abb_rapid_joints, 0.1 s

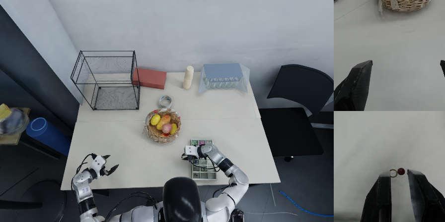R joints -56 -58 53 5 38 16 58, 273 -61 57, -3 74 -67, 100 -1 -5, 15. L joints 12 75 30 13 -48 12 -71, 249 304 144, 61 -61 -50, -70 -71 1, 63. Camera 23 56 1056, 48 -3 -88, -4 -100 1
T_ROB_R: MoveAbsJ [-56.5,-57.9,52.5,5.2,37.7,16.1,57.8], vmax, fine, tool0;
T_ROB_R: g_MoveTo 14.9;
T_ROB_L: MoveAbsJ [12.4,75.3,29.7,13.4,-48.3,11.6,-70.7], vmax, fine, tool0;
T_ROB_L: g_MoveTo 63.2;

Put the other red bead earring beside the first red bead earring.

T_ROB_R: MoveAbsJ [-55.2,-62.1,50.3,13.2,37.0,6.4,65.2], vmax, fine, tool0;
T_ROB_R: g_MoveTo 0.0;
T_ROB_L: g_MoveTo 63.9;
